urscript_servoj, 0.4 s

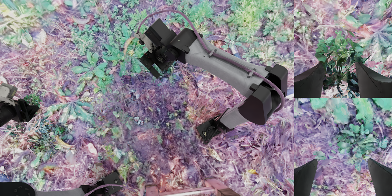R joints 21 101 83 -51 -3 1, 346 -170 285, 31 17 -94, 35 -93 -6, 87. L joints 21 116 92 -45 41 58, 447 386 283, 48 -52 -71, -71 -70 3, 50. Camera 145 -12 940, 16 -7 -99, -46 -89 -1
servoj([0.3605, 1.7650, 1.4412, -0.8931, -0.0520, 0.0204]) # right
rq_move(1) # right
servoj([0.3613, 2.0321, 1.6008, -0.7832, 0.7154, 1.0073]) # left
rq_move(108) # left

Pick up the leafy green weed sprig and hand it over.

servoj([0.3203, 1.8000, 1.2915, -0.7376, -0.0132, -0.0266]) # right
rq_move(0) # right
servoj([0.3978, 2.1313, 1.5511, -0.6689, 0.6958, 1.0601]) # left
rq_move(226) # left
